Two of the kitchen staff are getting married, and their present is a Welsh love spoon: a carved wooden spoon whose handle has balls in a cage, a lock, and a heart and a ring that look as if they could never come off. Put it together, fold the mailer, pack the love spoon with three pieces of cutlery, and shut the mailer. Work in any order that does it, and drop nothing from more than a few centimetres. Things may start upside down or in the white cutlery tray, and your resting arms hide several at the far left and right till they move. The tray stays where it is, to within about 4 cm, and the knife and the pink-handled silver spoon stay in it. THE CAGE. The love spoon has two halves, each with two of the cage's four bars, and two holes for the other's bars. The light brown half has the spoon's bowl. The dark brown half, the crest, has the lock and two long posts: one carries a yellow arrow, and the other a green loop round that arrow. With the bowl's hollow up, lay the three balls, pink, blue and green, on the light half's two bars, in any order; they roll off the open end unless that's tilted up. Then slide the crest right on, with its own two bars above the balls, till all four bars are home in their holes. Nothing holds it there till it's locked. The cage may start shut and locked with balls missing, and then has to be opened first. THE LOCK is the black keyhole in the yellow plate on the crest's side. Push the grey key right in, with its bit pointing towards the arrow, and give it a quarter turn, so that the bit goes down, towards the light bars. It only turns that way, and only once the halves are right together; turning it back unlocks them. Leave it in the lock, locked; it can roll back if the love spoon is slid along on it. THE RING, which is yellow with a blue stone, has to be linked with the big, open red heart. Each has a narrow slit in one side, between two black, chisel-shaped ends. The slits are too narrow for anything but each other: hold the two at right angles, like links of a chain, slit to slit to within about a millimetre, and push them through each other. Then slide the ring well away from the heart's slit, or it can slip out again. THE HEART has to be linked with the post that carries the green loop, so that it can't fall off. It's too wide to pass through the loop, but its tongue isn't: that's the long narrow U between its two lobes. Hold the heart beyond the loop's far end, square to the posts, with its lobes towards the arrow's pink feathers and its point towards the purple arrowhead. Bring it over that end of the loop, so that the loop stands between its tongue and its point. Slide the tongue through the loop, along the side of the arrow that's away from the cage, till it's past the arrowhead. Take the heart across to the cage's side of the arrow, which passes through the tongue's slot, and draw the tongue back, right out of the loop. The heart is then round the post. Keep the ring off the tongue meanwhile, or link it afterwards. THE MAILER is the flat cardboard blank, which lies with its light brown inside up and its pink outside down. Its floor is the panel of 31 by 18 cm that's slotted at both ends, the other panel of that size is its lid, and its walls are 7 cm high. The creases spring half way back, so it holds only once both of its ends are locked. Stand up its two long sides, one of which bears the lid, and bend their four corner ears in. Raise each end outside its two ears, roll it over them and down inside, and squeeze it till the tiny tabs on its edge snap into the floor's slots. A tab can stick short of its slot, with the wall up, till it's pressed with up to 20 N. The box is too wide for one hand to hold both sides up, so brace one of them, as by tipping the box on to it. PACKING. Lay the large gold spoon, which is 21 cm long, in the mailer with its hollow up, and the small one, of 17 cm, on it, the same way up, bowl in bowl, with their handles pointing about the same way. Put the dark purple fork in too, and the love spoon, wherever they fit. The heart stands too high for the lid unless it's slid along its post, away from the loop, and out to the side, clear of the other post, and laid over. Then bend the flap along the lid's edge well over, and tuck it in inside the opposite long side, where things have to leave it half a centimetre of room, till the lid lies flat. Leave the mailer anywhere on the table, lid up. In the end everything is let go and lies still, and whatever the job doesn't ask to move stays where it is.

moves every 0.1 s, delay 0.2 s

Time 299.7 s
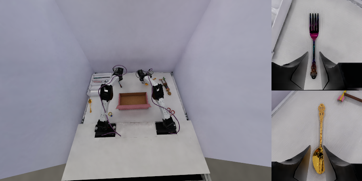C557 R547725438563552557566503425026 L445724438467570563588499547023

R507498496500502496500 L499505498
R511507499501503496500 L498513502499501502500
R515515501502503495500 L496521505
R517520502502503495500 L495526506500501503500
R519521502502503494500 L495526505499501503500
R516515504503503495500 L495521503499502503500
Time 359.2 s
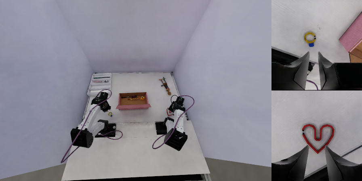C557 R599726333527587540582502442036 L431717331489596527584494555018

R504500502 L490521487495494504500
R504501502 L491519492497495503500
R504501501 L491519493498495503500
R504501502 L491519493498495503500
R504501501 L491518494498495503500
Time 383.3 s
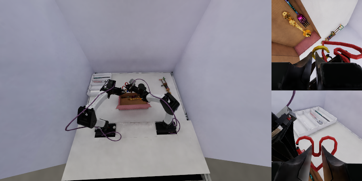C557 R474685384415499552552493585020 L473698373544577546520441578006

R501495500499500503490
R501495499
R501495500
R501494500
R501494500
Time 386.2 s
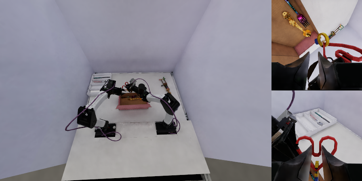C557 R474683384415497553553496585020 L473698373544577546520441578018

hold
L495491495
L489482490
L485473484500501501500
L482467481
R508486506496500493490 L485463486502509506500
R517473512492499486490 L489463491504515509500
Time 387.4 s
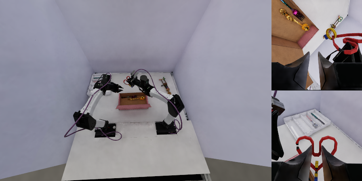C557 R481665391416506554553494584020 L469679370545576548537436567018

R528561511475494466490 L492492497505527514500
R528574511475494466490 L491495497505527514500
R529578509475494468490 L491495498504527513500
R523564503480494475490 L492499497502521510500
R522561501482494478490 L492500497502519509500
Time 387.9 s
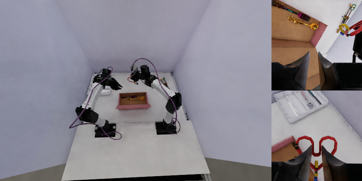C557 R490669398422540548549492587020 L467674372544579541564440547018

R521557501484494480490 L492501496502518508500
R520555505486495481490 L493498499502518508500
R521560507486495482490 L493498501503518507500
R522564506485496482490 L492500501503519507500
R522564506486496482490 L492502500502519507500
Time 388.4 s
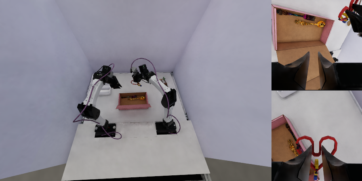C557 R497686402433563538545495589020 L465673373544582537578445528018

R517549504489497486490 L493502499501515505500
R517548503490497486490 L494502500501515505500
R517549503491497487490 L494502500501515505500
R518554506491498486490 L493501502503517505500
R517549504491498488490 L494502501501514504500
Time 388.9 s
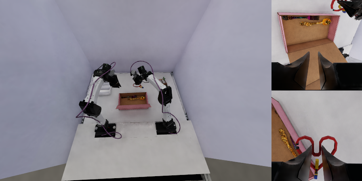C557 R501701405442576529542498591020 L463673374544583533586450511018

R513552504491499488490 L493504501502517505505
R508551505492498490490 L492504503503520506505
R505540505494499492490 L493504503502517504500
R501540504495498493490 L492507504503519505500
R498538503496499495490 L491508504503522505500
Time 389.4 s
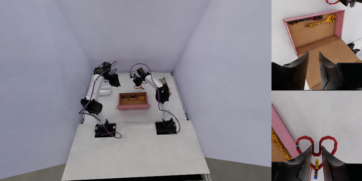C557 R504715408449583524541499591020 L462673376544584530589456493022

R492537505497498496490 L491509506505525506500
R489539508498499497490 L490512508506528506500
R485540507497499497490 L489516507506528506500
R483538505497499497490 L489516508506529506500
R485529503497499497490 L490517509507529505500
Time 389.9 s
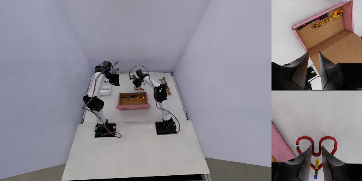C557 R503725410452585523541499591020 L459676380545586525587464468022

R489521501498499498490 L491518510507530504500
R493516500497499498490 L491521510507530504500
R495515499497500498490 L491523511507530503500
R495517499497500497490 L492525512507530503500
R495520496496500497490 L493527513507530502500
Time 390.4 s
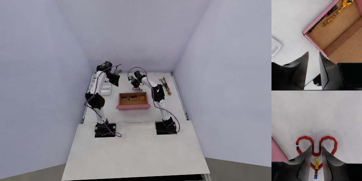C557 R498730413452584523540498592020 L456683384545587519574475438022

R494522496495499497490 L494530514508530501500
R494521496495499497490 L494534515508530501500
R494521496495499497490 L495538515508530500500
R496521494495500497490 L495541516507530500500
R496521492494500496490 L496543515507529499500
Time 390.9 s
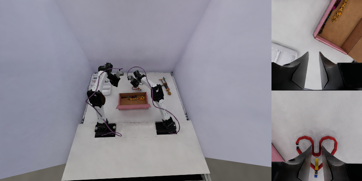C557 R496730414451584524540497592020 L453691389546588513551486415022

R496521492494500496490 L497541514506526499500
R497521493494499496490 L498535510505522498500
R499521491494499496490 L500529509504518498500
R501521490494499496490 L501526506502515497500
R502520489494499496490 L500524503501512497500
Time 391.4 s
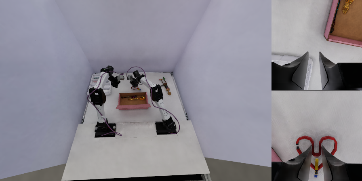C557 R494731415450583525540497591020 L451704394547588508524496403022

R502520489494499496490 L500523501499510497500
R502521489494499496490 L500522499498508497500
R502521489494499496490 L500520499498507497500
R502520489494499496490 L500520498497507497500
R502520489494499496490 L500520497497507497500
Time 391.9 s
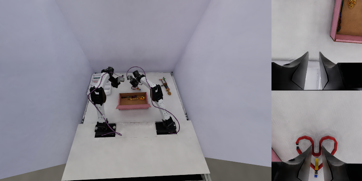C557 R494731415450583525540497591020 L450709397547588507511502401022

R502520489494499496490 L500518497496506497500
R502520489494499496490 L501516495496504497500
R502521489494499496490 L501513494495502497500
R502520490494499496490 L501511494495501497500
R502518491494500496490 L501510494495501497500
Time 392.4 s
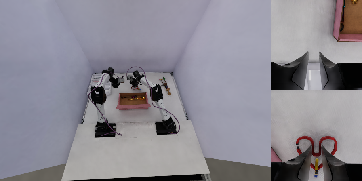C557 R494731415450583525540497592020 L450712398548588506505504400022

R503513493495500497490 L501510493495501497500
R502508495497500497490 L501510493494501497500
R501505497 L501510492494501497500
R500504498 L501509492494501497500
R500504498 L501509492494501497500
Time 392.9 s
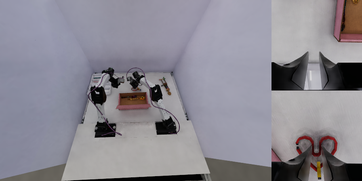C557 R495735413453585521540499592020 L450712399548588507505505400022

R500504498 L501509492494501497500
R500504497 L501510492494501497500
R500505497 L501510492494501497500
R500505497 L500509492494500498500
R500505497 L500507492495500498500
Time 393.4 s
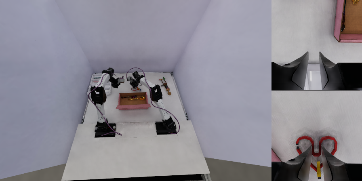C557 R495735413453585522540499592020 L450712399548587506505505400022

R500505497 L500507492495500498500
R500505497 L500507492495500498500
R501505498 L500507493495500498500
R501504498 L500506493495500499500
R501502499 L500506493495500499500
L500506493495500499500
